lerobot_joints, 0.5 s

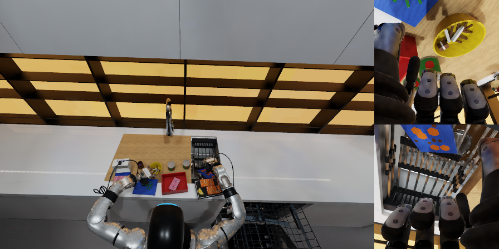R joints -60 -63 41 13 -14 3 46, 391 -183 117, -4 17 -99, -98 -17 1, 53, tips -10 -63 143, -9 -130 145, 3 -82 91, 19 -84 92, 32 -91 84. L joints -75 85 -79 3 15 -32 -10, 328 161 86, 2 -10 -99, 73 -67 8, 34, tips -4 79 139, -3 127 141, 6 89 85, 19 95 84, 32 100 78. Camera -66 -42 963, 71 -1 -71, 1 -100 3
{"right_j1.pos": -59.6, "right_j2.pos": -63.1, "right_j3.pos": 41.1, "right_j4.pos": 12.7, "right_j5.pos": -14.3, "right_j6.pos": 3.4, "right_j7.pos": 46.1, "right_grip.pos": 66, "right_thumb_x.pos": -9.9, "right_thumb_y.pos": -62.6, "right_thumb_z.pos": 143.4, "right_index_x.pos": -9.5, "right_index_y.pos": -130.2, "right_index_z.pos": 145.1, "right_middle_x.pos": 3.4, "right_middle_y.pos": -82.5, "right_middle_z.pos": 91.3, "right_ring_x.pos": 18.7, "right_ring_y.pos": -84.1, "right_ring_z.pos": 91.8, "right_little_x.pos": 31.9, "right_little_y.pos": -91.1, "right_little_z.pos": 84.5, "left_j1.pos": -75.1, "left_j2.pos": 85.2, "left_j3.pos": -79.4, "left_j4.pos": 3.4, "left_j5.pos": 15.1, "left_j6.pos": -31.6, "left_j7.pos": -9.7, "left_grip.pos": 42, "left_thumb_x.pos": -4.0, "left_thumb_y.pos": 78.9, "left_thumb_z.pos": 139.0, "left_index_x.pos": -3.0, "left_index_y.pos": 126.8, "left_index_z.pos": 140.7, "left_middle_x.pos": 5.9, "left_middle_y.pos": 88.8, "left_middle_z.pos": 85.3, "left_ring_x.pos": 18.9, "left_ring_y.pos": 95.1, "left_ring_z.pos": 84.5, "left_little_x.pos": 32.4, "left_little_y.pos": 100.1, "left_little_z.pos": 78.4}

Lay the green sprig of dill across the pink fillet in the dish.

{"right_j1.pos": -59.6, "right_j2.pos": -63.1, "right_j3.pos": 41.1, "right_j4.pos": 12.7, "right_j5.pos": -14.3, "right_j6.pos": 3.4, "right_j7.pos": 46.1, "right_grip.pos": 68, "right_thumb_x.pos": -9.9, "right_thumb_y.pos": -62.6, "right_thumb_z.pos": 143.4, "right_index_x.pos": -9.5, "right_index_y.pos": -130.2, "right_index_z.pos": 145.1, "right_middle_x.pos": 3.4, "right_middle_y.pos": -82.5, "right_middle_z.pos": 91.3, "right_ring_x.pos": 18.7, "right_ring_y.pos": -84.1, "right_ring_z.pos": 91.8, "right_little_x.pos": 31.9, "right_little_y.pos": -91.1, "right_little_z.pos": 84.6, "left_j1.pos": -69.6, "left_j2.pos": 91.7, "left_j3.pos": -82.0, "left_j4.pos": -5.7, "left_j5.pos": 5.1, "left_j6.pos": -9.5, "left_j7.pos": -13.3, "left_grip.pos": 38, "left_thumb_x.pos": -4.2, "left_thumb_y.pos": 78.1, "left_thumb_z.pos": 139.2, "left_index_x.pos": -3.2, "left_index_y.pos": 127.6, "left_index_z.pos": 140.9, "left_middle_x.pos": 5.9, "left_middle_y.pos": 88.8, "left_middle_z.pos": 85.3, "left_ring_x.pos": 18.9, "left_ring_y.pos": 95.1, "left_ring_z.pos": 84.4, "left_little_x.pos": 32.4, "left_little_y.pos": 100.2, "left_little_z.pos": 78.4}
